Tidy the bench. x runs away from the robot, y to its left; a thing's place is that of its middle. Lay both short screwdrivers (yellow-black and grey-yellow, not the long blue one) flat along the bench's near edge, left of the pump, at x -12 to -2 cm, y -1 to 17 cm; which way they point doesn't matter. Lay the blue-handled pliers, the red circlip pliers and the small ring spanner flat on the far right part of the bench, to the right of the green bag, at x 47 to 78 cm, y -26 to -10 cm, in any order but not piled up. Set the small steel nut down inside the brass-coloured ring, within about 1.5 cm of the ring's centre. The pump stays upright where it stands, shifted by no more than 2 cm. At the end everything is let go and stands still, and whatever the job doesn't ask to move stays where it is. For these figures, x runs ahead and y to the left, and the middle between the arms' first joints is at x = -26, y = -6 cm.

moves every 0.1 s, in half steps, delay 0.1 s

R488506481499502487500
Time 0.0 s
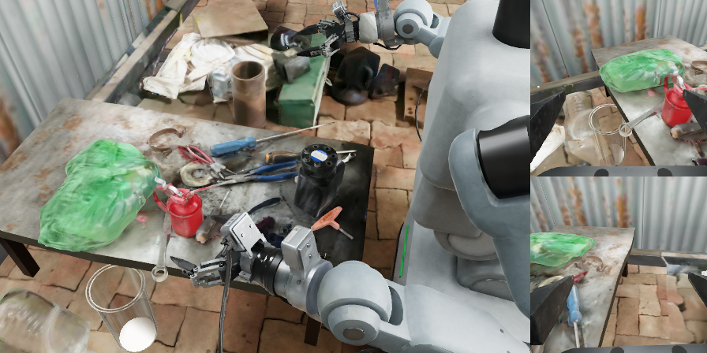C546 R517654515403526502503500600102e668664483 L467653361419526553556503583101e611666304

R474512463498504475500
R462504439498502468500e498366691
R463518433499500463500e465324722
R465528432500500459500e408336704
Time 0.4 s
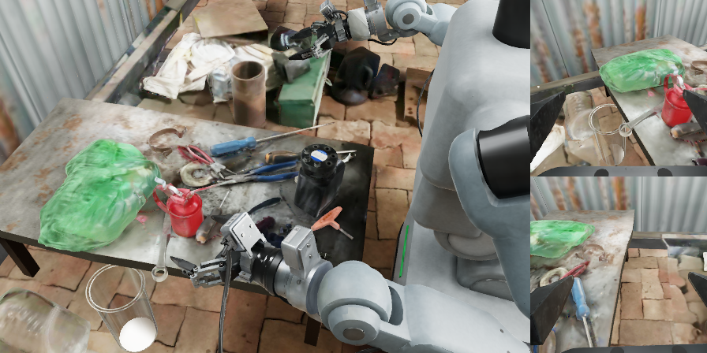C546 R511655509409542505507503600102e665650504 L467653361419526553556503583101e611666304

R465526432502502459500e362332676
R464514439503502464500
R464514446503502464500
R466518461504506460500e287140503
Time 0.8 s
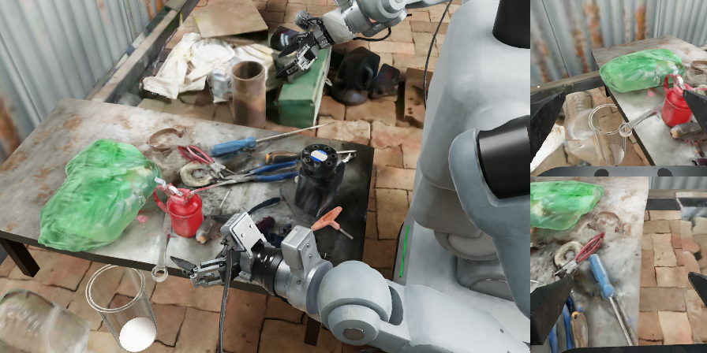C546 R504659494423564504509505599102e639609536 L467653361419526553556503583101e611666304

R460522453502508457500e286236457
R465510460502502474500e357368460
R468504469502500482500
R480512472499504479500
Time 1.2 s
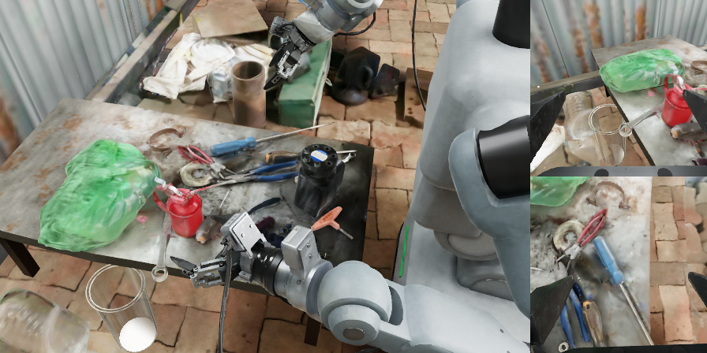C546 R499663486441580507514502599102e607563533 L467653361419526553556503583101e611666304

R472504472500502482500
R478504482499502487500
R481502487500502490500e459498490
R489504487500502490500e466506496
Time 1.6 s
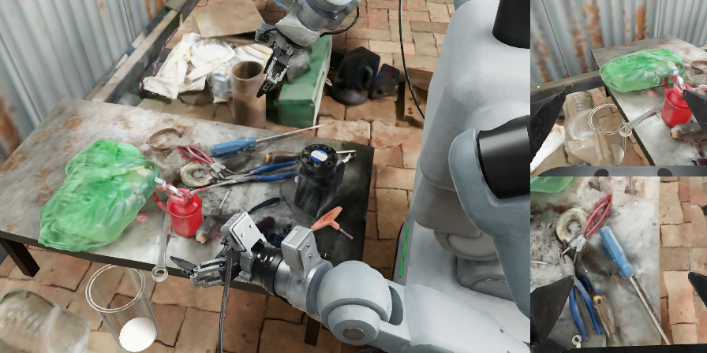C546 R495664481451587507515500599102e594556528 L467653361419526553556503583101e611666304

R487504484498500491500
R489504487498500491500
R488502489500502492500
R488502489500502494500
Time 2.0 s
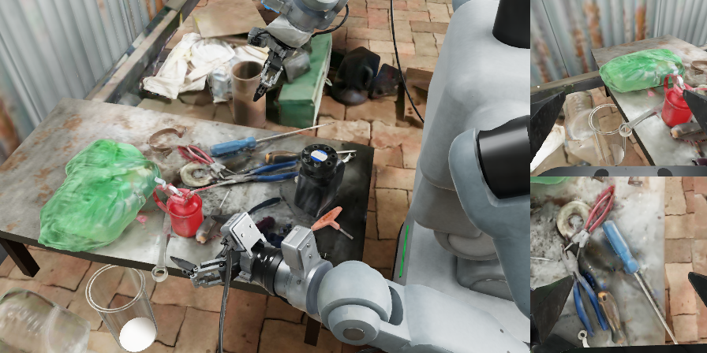C546 R494665479457590507516500599102e588556526 L467653361419526553556503583101e611666304

R490502489500500494500e479516503
R495502495e489520510
R497500497
hold
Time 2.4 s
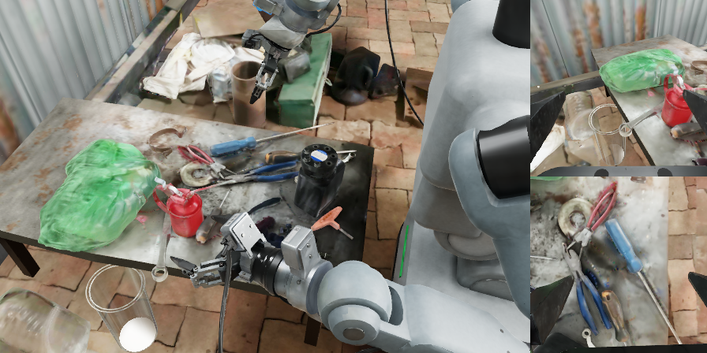C546 R492665477460591507516499599102e585557525 L467653361419526553556503583101e611666304

hold
hold
R479520493501512504487
R459540484504524507487
R467538482503518503490
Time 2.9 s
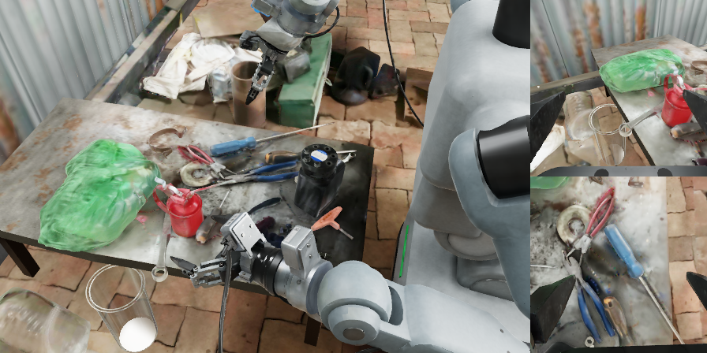C546 R489667477458590510523500597095e581558524 L467653361419526553556503583101e611666304

R465536483503518505482e433550496
R452540484504526509484e423570495
R457548473500522506488
R455544474502522507481
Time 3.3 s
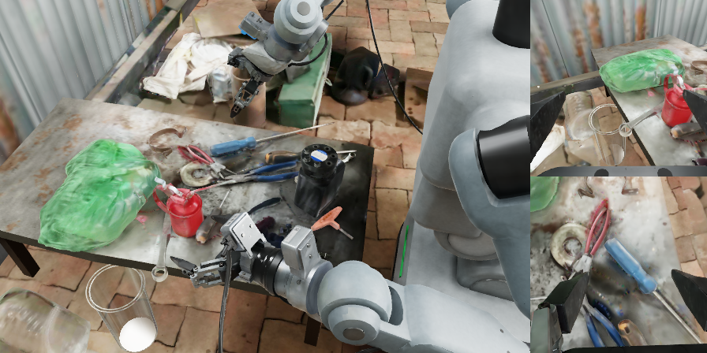C546 R481675473457588519538498592075e565566520 L467653361419526553556503583101e611666304

R449546481504528507484e422566466
R454546478505524505489e430580474
R456548479500524506482
R454546478502522509484
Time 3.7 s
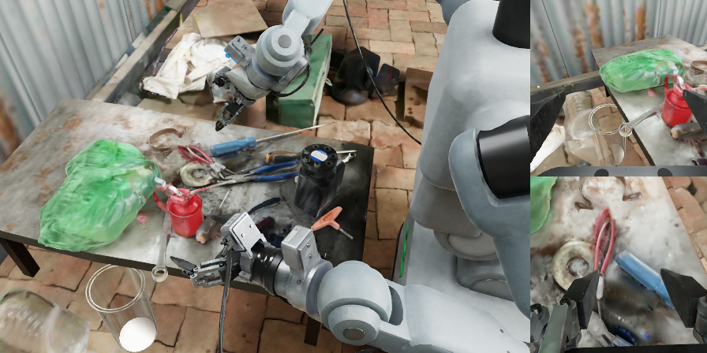C546 R473683470457585529552498585059e552577514 L467653361419526553556503583101e611666304

R457544483502520507488e449570465
R469530490503514503500e469572484
R483530494500510502493
R486528490500506502493
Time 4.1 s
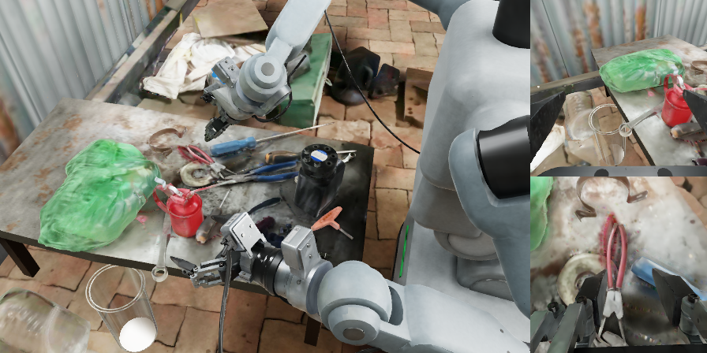C546 R466691467458583536563498577043e542589508 L467653361419526553556503583101e611666304

R489528493501506502495
R491522496e493542496
R494520499e497544503
R497520497498504500500
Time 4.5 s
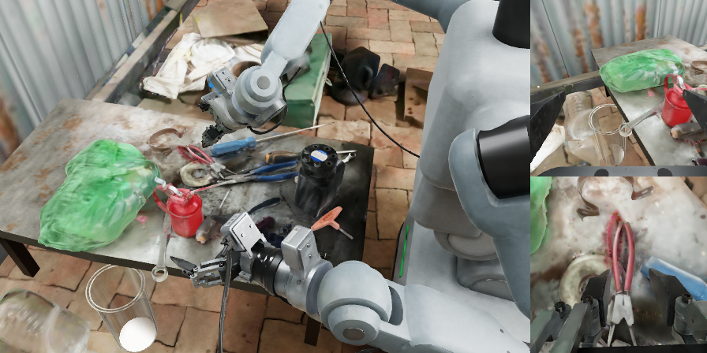C546 R463696466458582539566499575037e540596506 L467653361419526553556503583101e611666304

R494514499
R493512496500502502500
R493514496501502502500
R497510497
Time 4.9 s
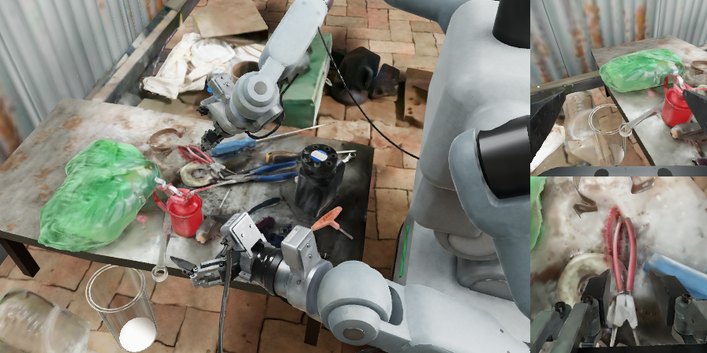C546 R462699466458582539568500573037e539600505 L467653361419526553556503583101e611666304

R500506500
R500500502
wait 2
R498530500500502500500
R496560499
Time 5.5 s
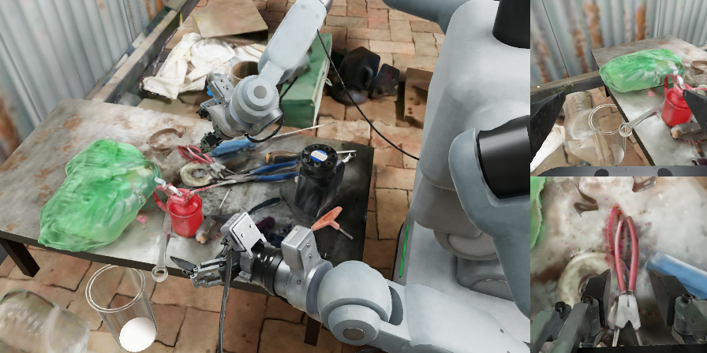C546 R462701465458582540568500573037e538601504 L467653361419526553556503583101e611666304

R500562498
R502544500
R498518500500502500464
R498508500500502500464
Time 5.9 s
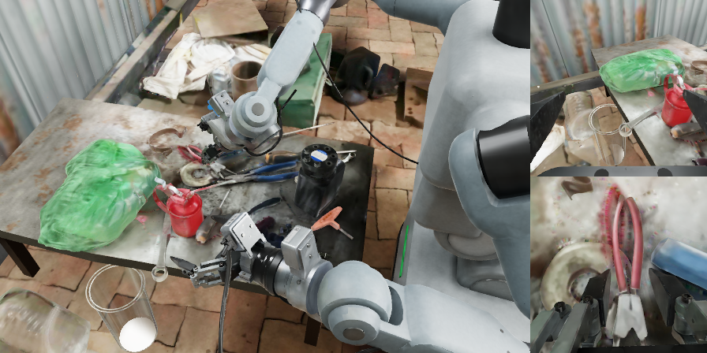C546 R462710465458582540569500572037e537606502 L467653361419526553556503583101e611666304

R498500500500500500474
R500500498500500500478
R501500496500500500478
R500500498500500500478
R500492498
R500484498
R499456498
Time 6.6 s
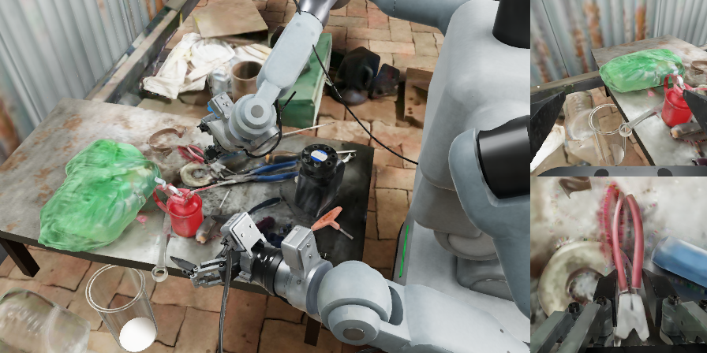C546 R462711465459582541570499572024e537607502 L467653361419526553556503583101e611666304

R496430499
R494424499
R496434499
R499462498
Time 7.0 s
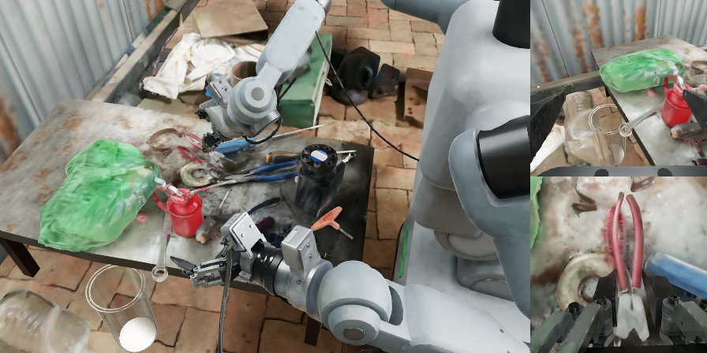C546 R462701465459582541570499572024e538601503 L467653361419526553556503583101e611666304

R496484499e504502507
Re504508507
hold
hold
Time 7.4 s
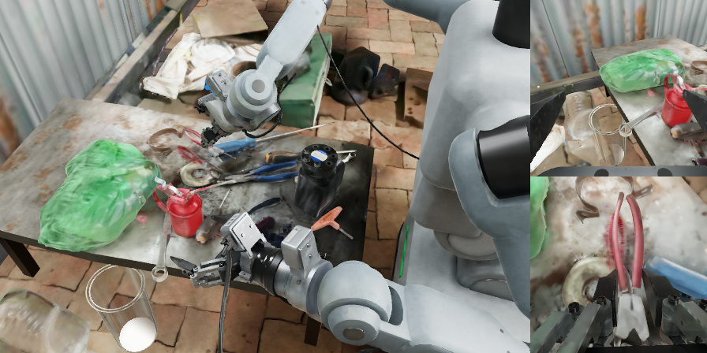C546 R462696465459582541570499572024e538599504 L467653361419526553556503583101e611666304

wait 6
R473500510500492500490
R444500519500486500490
R436500527500488502490
R436500527500490500490
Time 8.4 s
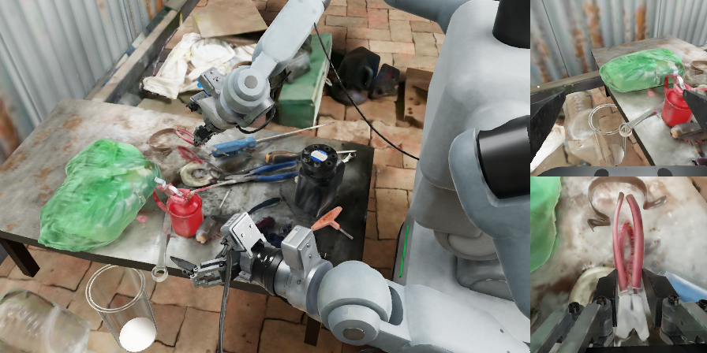C546 R455696467456582537564499577024e539600505 L467653361419526553556503583101e611666304

R433504529500488500490
R427502529500486502490e501522502
R453502521500492500490e503524505
R456504520498492500490
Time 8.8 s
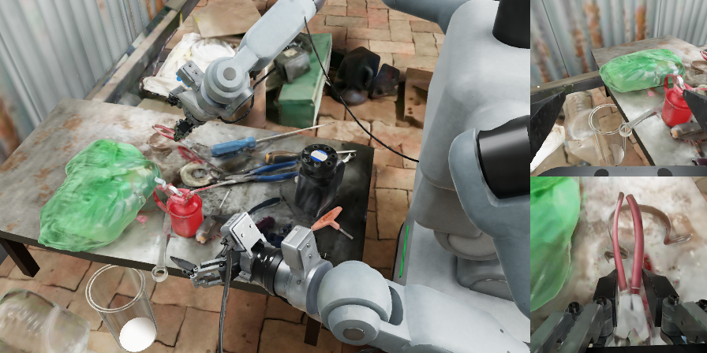C546 R443696471452581533556499583024e539601505 L467653361419526553556503583101e611666304

R439504520498486500490
R429502530500486500490
R452502525502492500490
R453502523500492500490
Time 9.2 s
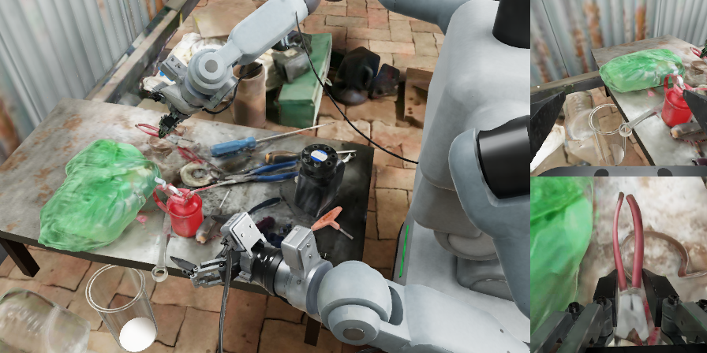C546 R432696475450582528548500587024e538603504 L467653361419526553556503583101e611666304

R441504520500488500490
R428502532500486502490
R452502525500492500490
R454512528502494500490
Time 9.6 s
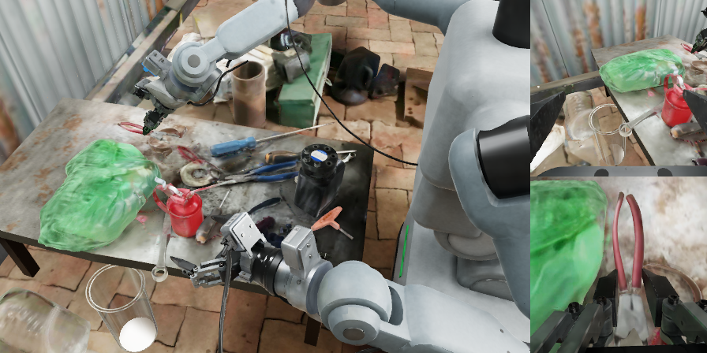C546 R421696478448582523540500592024e536604501 L467653361419526553556503583101e611666304

R441522520500488500490
R440526526500488500490
R462514530
R479522519502500500490
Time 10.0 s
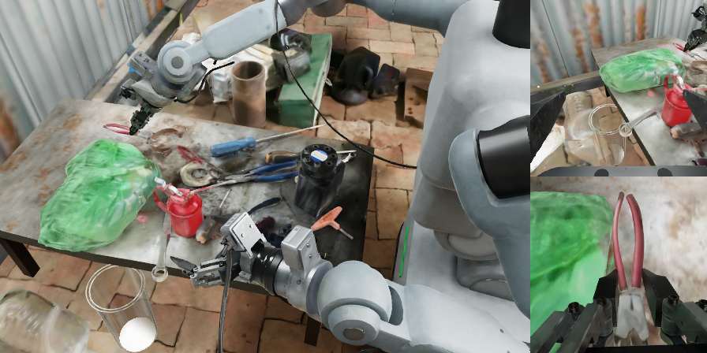C546 R411700481446582518532500595024e533608495 L467653361419526553556503583101e611666304

R486534507
R493540504500498500490
R494530507
R492522506
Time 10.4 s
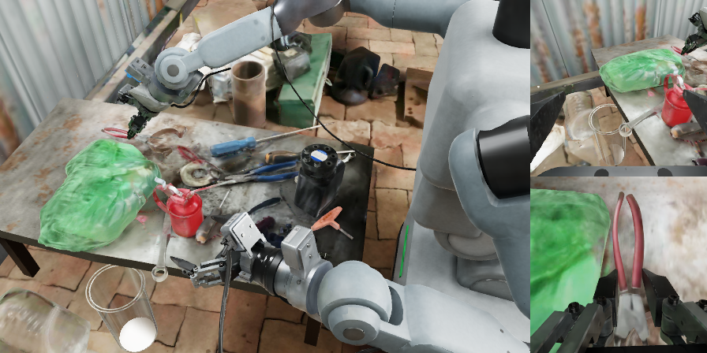C546 R408705484446582518531499595024e531612491 L467653361419526553556503583101e611666304

R494518500
R498516501
R499516504e496498491
R498516500e495498488
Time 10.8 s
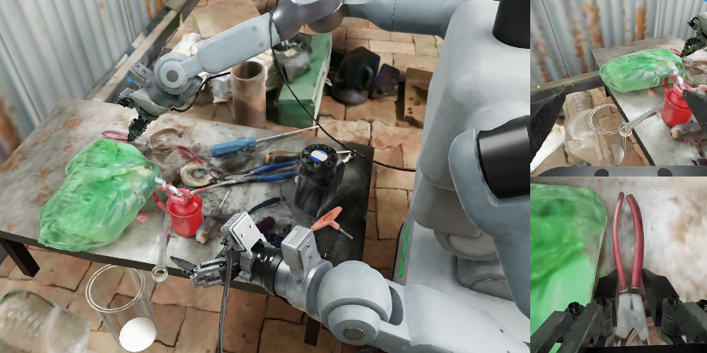C546 R407709484446582518531500595024e531614489 L467653361419526553556503583101e611666304

R498516500
R500514500
R502512499498498500516
R504510499500498498516
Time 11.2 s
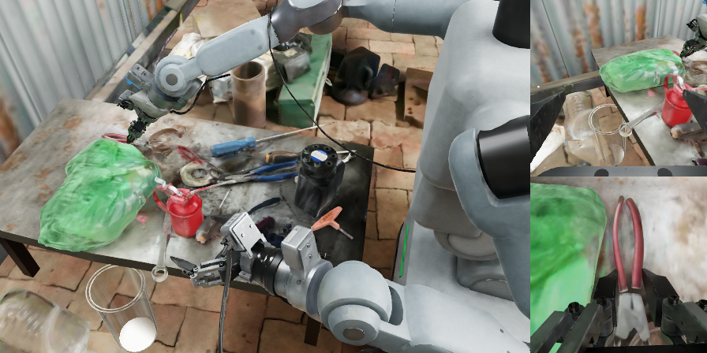C546 R406710484445581518531500595024e530614487 L467653361419526553556503583101e611666304

R506510500500500498514
R502506499500500500505
R502506499
R502506499
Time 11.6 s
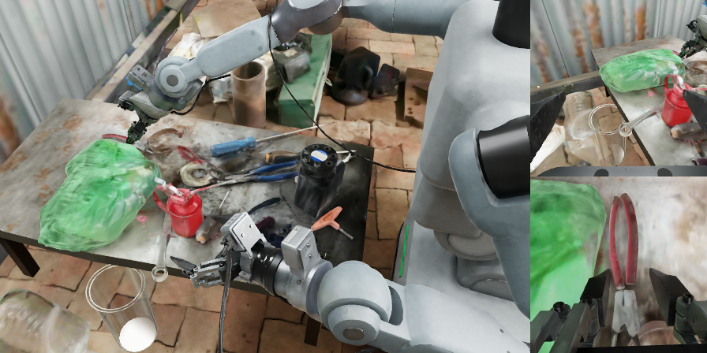C546 R406711484445582518531500595038e530614487 L467653361419526553556503583101e611666304

hold
hold
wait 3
R500482500
R500466500
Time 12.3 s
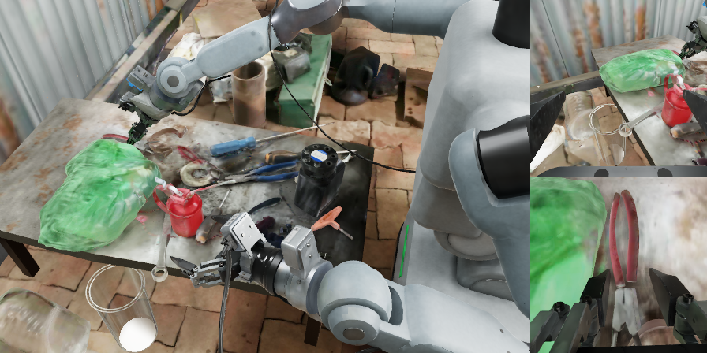C546 R407711484445582518530500595038e530615487 L467653361419526553556503583101e611666304

R498440500
R497426497
R524426485500494500500
R552434474500490498500
